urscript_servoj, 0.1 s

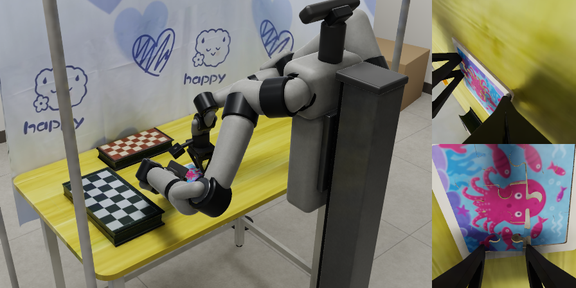R joints -48 -5 -76 -69 13 71 -35, 403 80 15, -1 0 -100, 98 -18 -1, 39. L joints 18 51 6 -115 -85 -58 -5, 371 184 13, 36 -67 -66, -9 67 -73, 0. Camera -818 1024 969, 67 -55 -49, -64 -77 0
servoj([-0.8364, -0.0836, -1.3298, -1.2091, 0.2317, 1.2471, -0.6152]) # right
rq_move(145) # right
servoj([0.3201, 0.8818, 0.1000, -1.9991, -1.4824, -1.0076, -0.0883]) # left
rq_move(255) # left

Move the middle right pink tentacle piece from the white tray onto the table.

servoj([-0.8484, -0.0745, -1.3252, -1.2394, 0.2409, 1.2588, -0.6119]) # right
rq_move(143) # right
servoj([0.3367, 0.8838, 0.0810, -1.9832, -1.5021, -1.0076, -0.1047]) # left
